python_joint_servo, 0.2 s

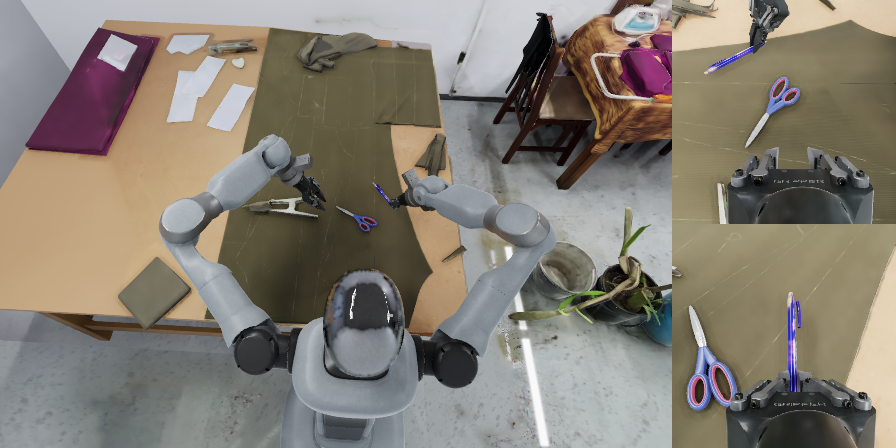R joints -130 -61 67 85 120 -27 -2, 634 -138 55, 41 30 -86, 58 -82 -1, 10. L joints 136 47 -92 -77 -55 23 67, 550 114 152, 0 -50 -87, -100 0 0, 36. Camera -182 39 1267, 51 2 -86, 5 -100 1
right.servo_j([-2.270, -1.060, 1.176, 1.489, 2.088, -0.477, -0.028])
right.gripper.move(0.010)
left.servo_j([2.376, 0.825, -1.609, -1.335, -0.952, 0.400, 1.163])
left.gripper.move(0.036)

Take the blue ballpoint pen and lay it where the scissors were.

right.servo_j([-2.273, -1.070, 1.139, 1.487, 2.144, -0.447, 0.020])
right.gripper.move(0.000)
left.servo_j([2.378, 0.827, -1.611, -1.334, -0.954, 0.400, 1.161])
left.gripper.move(0.037)
